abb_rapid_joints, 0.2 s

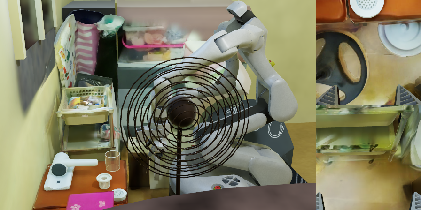R joints -67 1 0 -102 0 -55 0, 437 -218 -297, 51 2 -86, 0 -100 -2, 119. L joints -59 55 145 -79 -120 52 7, 486 414 -81, 5 0 -100, -11 -99 0, 78. Base. Camera 698 1808 742, -15 -93 -34, -99 15 0
T_ROB_R: MoveAbsJ [-67.0,0.9,-0.2,-102.3,0.3,-54.7,-0.2], vmax, fine, tool0;
T_ROB_R: g_MoveTo 119.2;
T_ROB_L: MoveAbsJ [-58.8,54.7,144.6,-78.9,-120.4,51.8,7.3], vmax, fine, tool0;
T_ROB_L: g_MoveTo 78.1;
Set_base [0.0,0.0,0.0];

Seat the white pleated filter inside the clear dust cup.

T_ROB_L: g_MoveTo 79.0;
Set_base [6.3,-1.6,-0.2];
